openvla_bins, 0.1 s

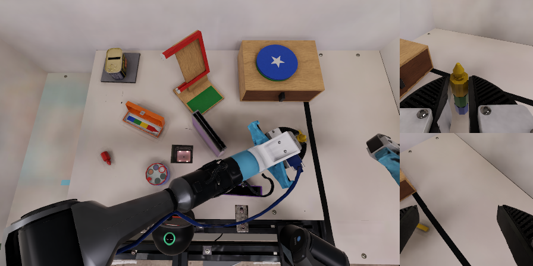R 409 49 356, 48 -39 78, 78 60 -18, 92. L 243 19 458, 88 -30 37, 41 87 -26, 20. Camera 585, -1 -28 -96

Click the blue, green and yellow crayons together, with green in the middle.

128 128 128 128 128 128 253 108 120 122 129 128 121 21
